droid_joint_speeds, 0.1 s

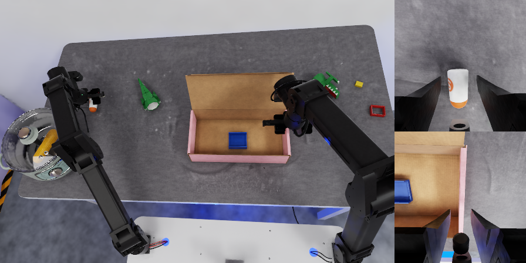R joints 23 110 92 -70 2 23, 343 -165 113, 6 -1 -100, -1 -100 1, 30. L joints 29 155 149 -64 10 23, 524 570 33, 37 2 -93, 8 -100 1, 54. Camera -13 2 944, 40 14 -91, 4 -99 -13

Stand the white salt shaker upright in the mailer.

[0.00, 0.00, 0.00, 0.00, 0.00, 0.00, 0.65, -0.01, 0.12, 0.14, 0.00, 0.00, -0.01, 0.37]
